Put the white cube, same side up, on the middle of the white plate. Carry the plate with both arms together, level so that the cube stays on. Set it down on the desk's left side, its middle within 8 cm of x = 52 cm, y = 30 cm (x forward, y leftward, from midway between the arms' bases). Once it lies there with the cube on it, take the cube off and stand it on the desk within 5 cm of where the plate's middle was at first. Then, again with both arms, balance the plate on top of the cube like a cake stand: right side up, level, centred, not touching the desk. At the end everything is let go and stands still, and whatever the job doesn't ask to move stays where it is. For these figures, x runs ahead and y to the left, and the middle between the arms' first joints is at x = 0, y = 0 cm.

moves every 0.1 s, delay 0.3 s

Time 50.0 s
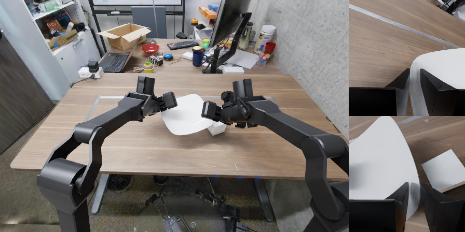C547 R539628367466573559591541502011 L484627384525564572592460504011

R513504500500501499490 L514502503500501500490
R513503500500502499490 L515502503500502500490
R513503499 L514503503
R513502500 L514503503500502499490
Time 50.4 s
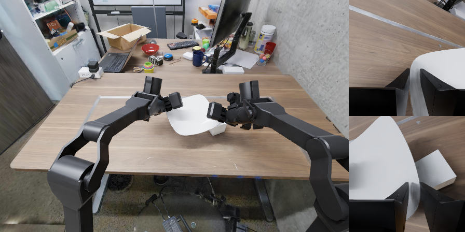C547 R544629367467573560591541500011 L490628385527564572592460501011

R513502500500501500490 L514502502
R513502499500502500490 L514502502500502500490
R513503499 L515502503
R514503500500502500490 L515503503500502500490
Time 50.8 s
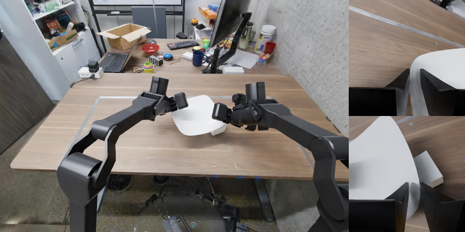C547 R550630367469573561591540498011 L497630386529564571592460499011

R514503500 L516502503
R513503500500502500490 L515502503500502500490
R513502500 L515503502
R513503500 L514503502500502500490
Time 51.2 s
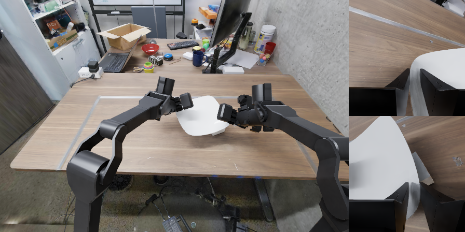C547 R556631367470573562591540496011 L502631387530564570592460497011

R514503500500502500490 L514502503
R514503500 L515502503500502500490
R512504499500502500490 L515502503
R512503500 L514503503
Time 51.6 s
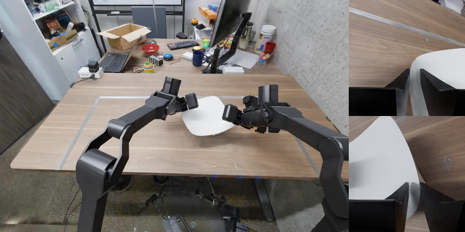C547 R561632366472573562591541494011 L508632388532564570591460495011

R513503500500502500490 L515503502500502500490
R513502500 L514502502
R513503499 L514502503
R513503500500502500490 L514502503500502500490
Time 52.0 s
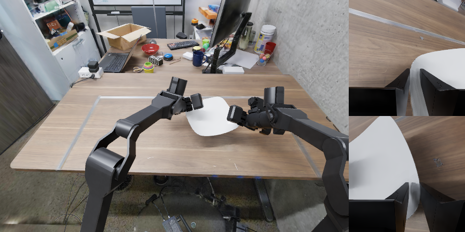C547 R566634366473573563591541492011 L514633389533564569591460493011

R513504500 L514504502
R512505500 L513504502500502500490
R510507500500501500490 L512506502
R508508499 L509507502
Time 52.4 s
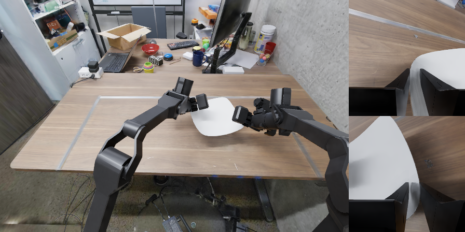C547 R571635366474573564591541490011 L519634390535564568591460491011

R504507500 L505507501
R502506500 L503506500
R500505500 L501505500
R499504500 L500504500
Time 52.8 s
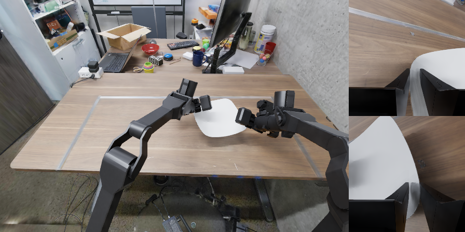C547 R575637366475573564591541488011 L523637391536565567591460490011

R499503500500501500536 L500503500500500500536
R499504499499501500536 L500504500500500500536
R500502499499500500530 L500503499499501500530
R502498500500500500509 L499499500499500500509
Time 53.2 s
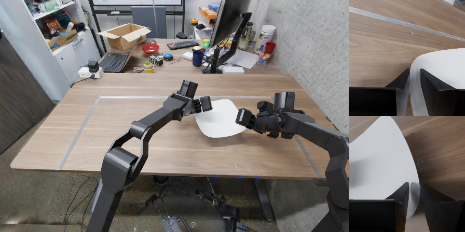C547 R575638366475572564591541489013 L524637391536564568591460490013

R506492499 L496491500
R508486499 L493486500
R515469498 L486470500
R520456497 L480456502
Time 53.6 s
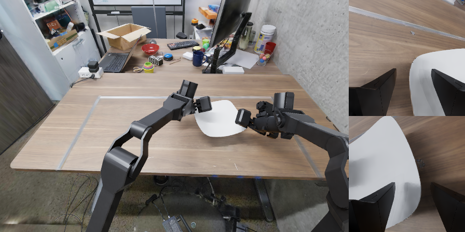C547 R575638366475573564591541489046 L523637391536564568591460490047

R515467497 L485466501
R508485499 L493484500
R502497500
hold
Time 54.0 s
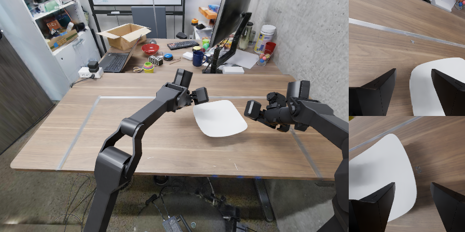C547 R581625365475572564591541489046 L517625392535564568591460490047

hold
hold
hold
hold
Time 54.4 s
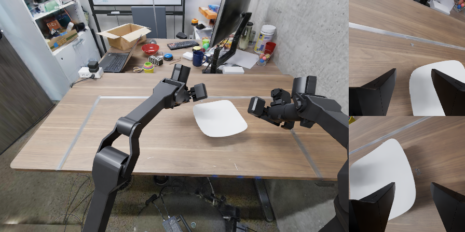C547 R581623365475572564591541489046 L516622392535564568591460490047

hold
hold
hold
hold
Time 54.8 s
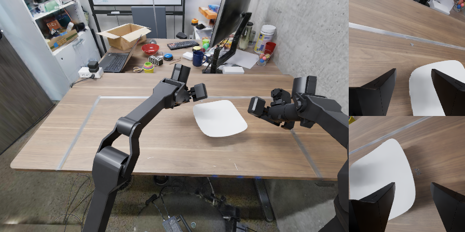C547 R582623365475572564591541489046 L517622392536564568591460490047

hold
hold
hold
hold
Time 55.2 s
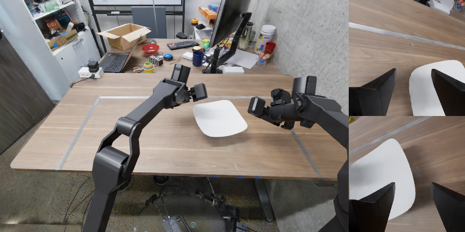C547 R582623365475572564591541489046 L517623392536564568591460490047

hold
hold
hold
hold
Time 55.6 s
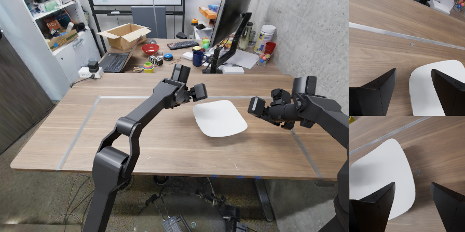C547 R582623365475572564591541489046 L517623392536565568591460490047

done
